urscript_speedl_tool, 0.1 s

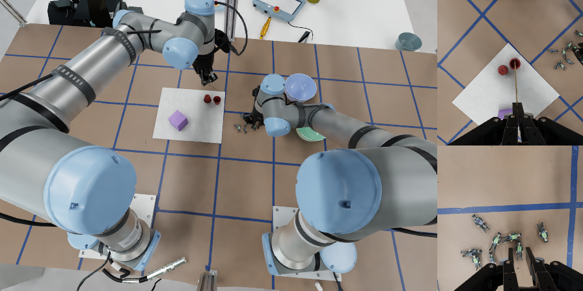R 183 860 405, 0 100 0, 100 0 -10, 22. L -47 666 499, -1 100 -1, 65 0 -76, 2. Camera 883, 1 94 33, 100 -1 0

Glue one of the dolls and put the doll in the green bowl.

speedl(in_tool([0.000, 0.000, 0.007, 0.00, 0.00, 0.00]), a=5) # right
rq_move(194) # right
speedl(in_tool([0.000, 0.000, 0.000, 0.00, 0.00, 0.00]), a=5) # left
rq_move(255) # left
